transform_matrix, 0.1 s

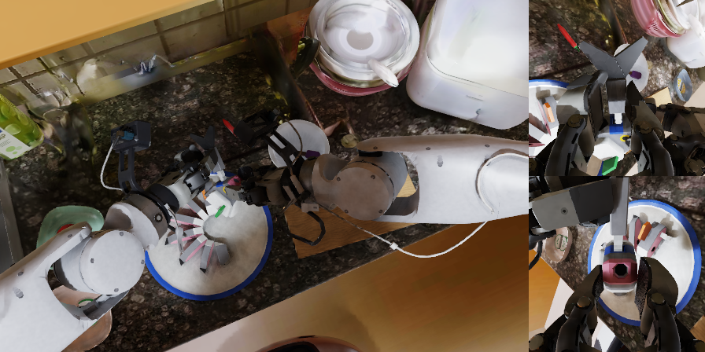R 448 -33 160, 42 69 -58, 40 -72 -57, 32. L 504 -3 191, 55 -69 -47, -33 -70 63, 16. Camera 238 -5 812, 31 -12 -94, -35 -94 0
right matrix: 0.814 0.402 0.420 0.448 -0.003 -0.719 0.695 -0.033 0.581 -0.567 -0.584 0.160; gripper: 0.032
left matrix: 0.765 -0.335 0.550 0.504 0.192 -0.697 -0.691 -0.003 0.614 0.635 -0.469 0.191; gripper: 0.016

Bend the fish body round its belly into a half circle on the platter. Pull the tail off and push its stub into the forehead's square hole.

right matrix: 0.813 0.402 0.422 0.449 -0.005 -0.719 0.695 -0.033 0.582 -0.567 -0.582 0.160; gripper: 0.000
left matrix: 0.771 -0.330 0.545 0.498 0.188 -0.699 -0.690 -0.003 0.609 0.634 -0.476 0.184; gripper: 0.000
